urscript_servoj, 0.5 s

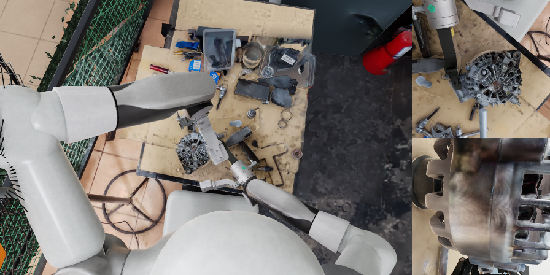R joints 23 34 -80 -91 -49 22 -10, 386 45 73, 69 66 -30, 22 21 95, 22. L joints -123 22 133 -101 -27 8 -60, 392 114 253, 5 4 -100, -60 80 1, 8. Camera 159 43 1103, 21 3 -98, 14 -99 0
servoj([0.3965, 0.5894, -1.3906, -1.5872, -0.8524, 0.3834, -0.1797]) # right
rq_move(175) # right
servoj([-2.1545, 0.3794, 2.3198, -1.7597, -0.4738, 0.1372, -1.0516]) # left
rq_move(226) # left

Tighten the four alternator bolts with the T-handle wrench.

rq_move(255) # right
servoj([-2.1279, 0.4525, 2.2819, -1.7696, 0.0035, -0.5346, -0.9445]) # left
rq_move(255) # left
